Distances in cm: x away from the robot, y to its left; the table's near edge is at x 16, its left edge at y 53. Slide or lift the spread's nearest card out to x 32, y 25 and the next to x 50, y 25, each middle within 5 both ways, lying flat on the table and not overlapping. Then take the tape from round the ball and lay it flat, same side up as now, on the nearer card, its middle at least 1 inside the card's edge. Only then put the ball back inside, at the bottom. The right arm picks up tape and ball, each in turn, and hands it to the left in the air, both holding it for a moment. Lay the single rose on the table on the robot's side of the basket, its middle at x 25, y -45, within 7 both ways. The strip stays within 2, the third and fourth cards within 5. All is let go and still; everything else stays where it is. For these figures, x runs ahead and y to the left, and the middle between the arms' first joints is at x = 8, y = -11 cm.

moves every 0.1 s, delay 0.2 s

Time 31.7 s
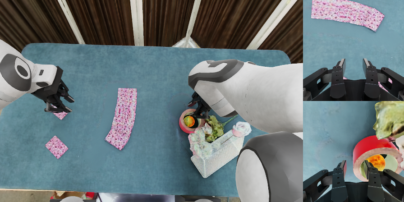C569 R543700316463593496511500401035e549551247 L423679312536592484498484401035e422545232

R500499499500500500465 L548477477506501487500
R500499499500500500465 L550475476506501486500
R500499499500500500467 L546477478505501487500
R500499499500500500482 L547477477506501487500
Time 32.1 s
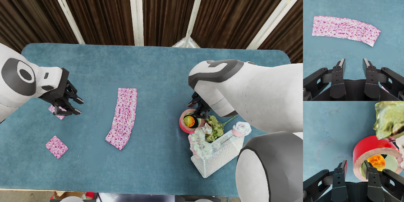C569 R543700316463593496511500401026e549551247 L434675309544589488498487401035e423544225

R500499499500500500485 L550476477506500487500
R500499499500500500485 L545478478506500488500
R500499499500500500485 L547477477506501488500
L548476476507501487500
